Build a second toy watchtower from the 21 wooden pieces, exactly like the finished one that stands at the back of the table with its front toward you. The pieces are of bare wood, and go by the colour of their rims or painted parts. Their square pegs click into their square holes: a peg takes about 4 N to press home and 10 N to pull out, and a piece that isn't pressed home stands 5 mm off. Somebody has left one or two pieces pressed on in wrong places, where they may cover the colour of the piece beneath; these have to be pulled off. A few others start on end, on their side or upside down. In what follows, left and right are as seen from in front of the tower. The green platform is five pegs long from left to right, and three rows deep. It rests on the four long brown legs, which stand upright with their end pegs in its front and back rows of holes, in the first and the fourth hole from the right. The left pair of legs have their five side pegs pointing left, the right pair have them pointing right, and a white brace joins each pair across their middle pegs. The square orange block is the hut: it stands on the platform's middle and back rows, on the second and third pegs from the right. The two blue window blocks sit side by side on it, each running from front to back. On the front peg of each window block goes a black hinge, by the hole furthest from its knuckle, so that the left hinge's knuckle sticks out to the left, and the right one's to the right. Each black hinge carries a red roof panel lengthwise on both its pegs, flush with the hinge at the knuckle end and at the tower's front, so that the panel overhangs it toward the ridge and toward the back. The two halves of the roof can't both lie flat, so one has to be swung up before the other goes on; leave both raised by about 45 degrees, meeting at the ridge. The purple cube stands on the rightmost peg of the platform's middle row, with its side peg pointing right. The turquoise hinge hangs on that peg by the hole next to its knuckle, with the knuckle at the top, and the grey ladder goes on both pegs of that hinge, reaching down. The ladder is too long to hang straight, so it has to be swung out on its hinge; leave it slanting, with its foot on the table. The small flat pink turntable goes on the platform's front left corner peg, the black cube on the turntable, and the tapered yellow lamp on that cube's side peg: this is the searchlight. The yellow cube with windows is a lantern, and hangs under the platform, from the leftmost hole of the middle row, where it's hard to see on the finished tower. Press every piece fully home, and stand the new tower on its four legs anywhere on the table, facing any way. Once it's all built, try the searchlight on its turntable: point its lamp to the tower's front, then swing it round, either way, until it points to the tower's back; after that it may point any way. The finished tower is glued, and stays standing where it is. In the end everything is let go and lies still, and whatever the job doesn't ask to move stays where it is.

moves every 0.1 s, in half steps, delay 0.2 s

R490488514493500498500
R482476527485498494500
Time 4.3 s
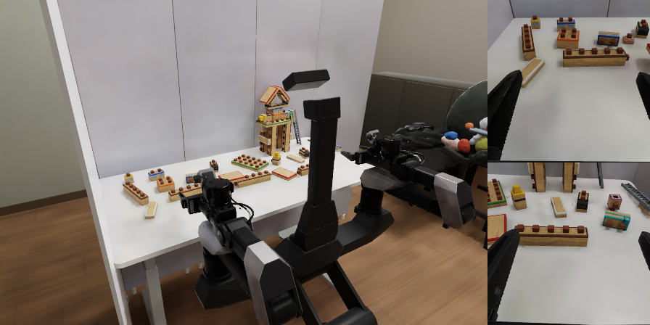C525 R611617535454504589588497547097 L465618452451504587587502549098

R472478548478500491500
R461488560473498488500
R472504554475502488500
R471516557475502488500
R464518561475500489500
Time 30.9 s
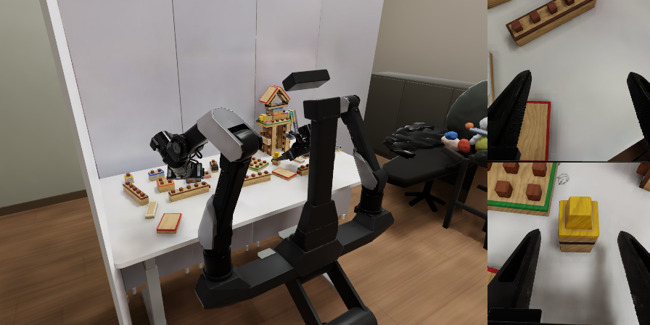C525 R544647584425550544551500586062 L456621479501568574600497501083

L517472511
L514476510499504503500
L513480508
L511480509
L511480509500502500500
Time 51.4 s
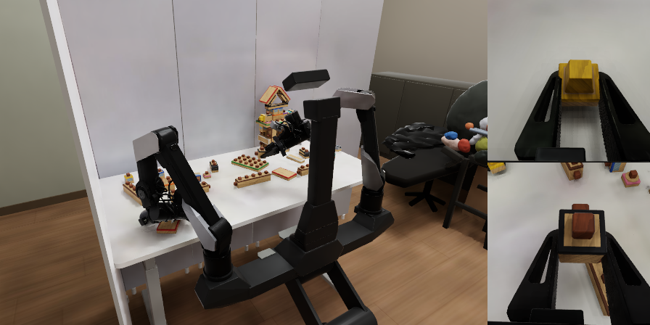C525 R518621528410542486484499599031 L468653478568538563568500427031

L501508497
L499506498
hold
hold
hold
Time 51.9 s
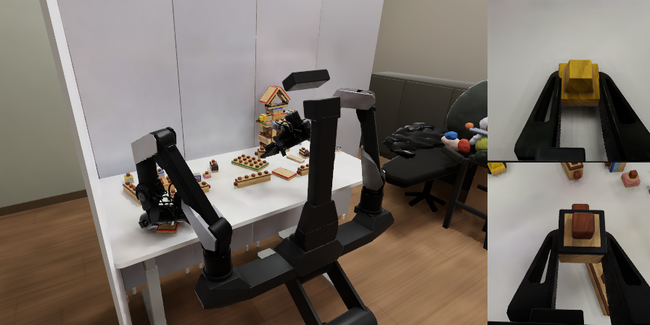C525 R518621528410542486484499599031 L468655478568538563568500427031

hold
R479518512499494498490 L501502497498498501521
R457536523501490496490 L501502497498498501521
R450550534500490494490 L501502497497500499518
R450562534499490492490
R447564537499490492490
R450558534499490492490
R448560535497490492490 L485488488496498499500
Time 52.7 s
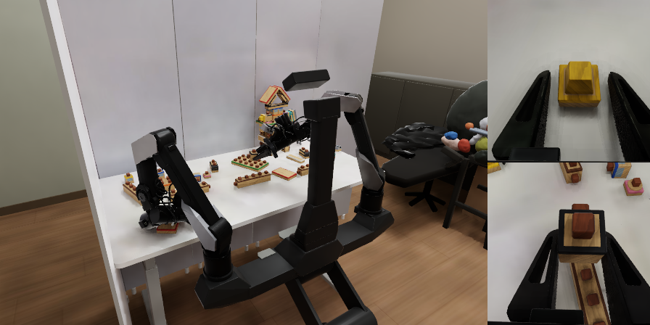C525 R509626533412542478475497597031 L468655478567538564569501427050

R447560535497488492490 L472472480
R450558534500490494490 L464466483501494502500
R450562534499490492490 L458468495499490504513
R448562533497488492490 L456470502497484503513
R450558534498488494490 L460472505499486504508
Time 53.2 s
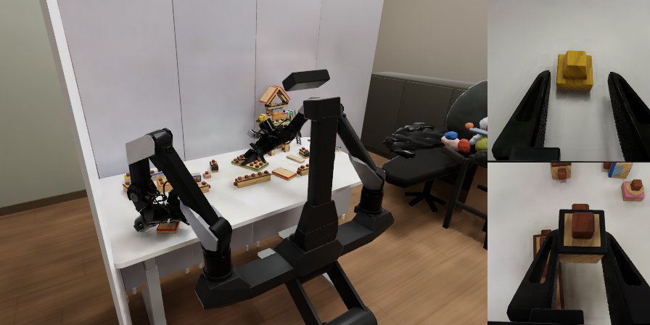C525 R497635539416545470464497593031 L465651474567539564570496429053

R452566533498490494490 L458474512498480505500
R450570534499490492490 L452476521492474503500
R462562526499492492490 L458480521496480508500
R470570523498492494490 L456480526496476508500
R472578522496492495490 L448478533492468507500
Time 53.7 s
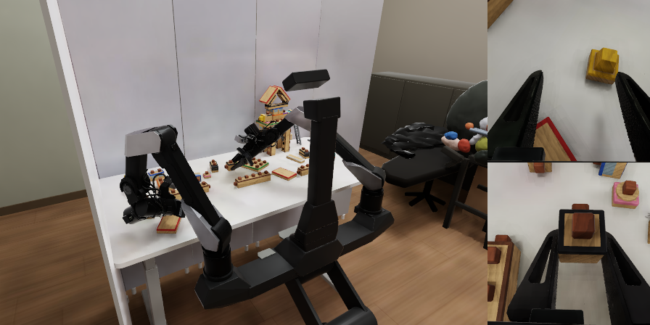C525 R485644546421547461455497589031 L455647476556544571581491442063

R482568517498496494490 L443474536492466509500
R498558507497500492490 L447474535492468509500
R504536501497502492490 L448480535491470510500
R501514502 L450482534490470508500
R501508502 L451482536492468507500
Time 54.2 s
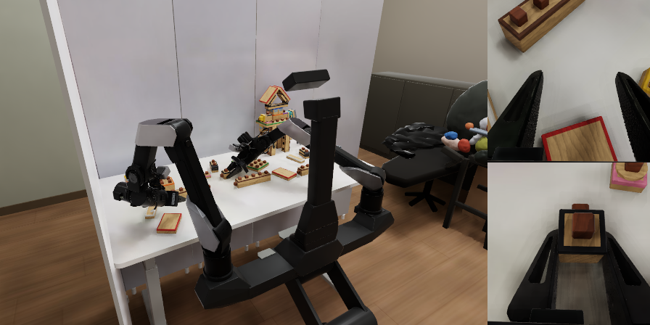C525 R481655549424549457451500587031 L440644483531553579595487471063

R502508499 L451484536491468505500
R502508499 L453486537489470506500
R500508500 L452488538489470506500
R500506500 L448486541492470507500
R500506500 L448488541491470505500
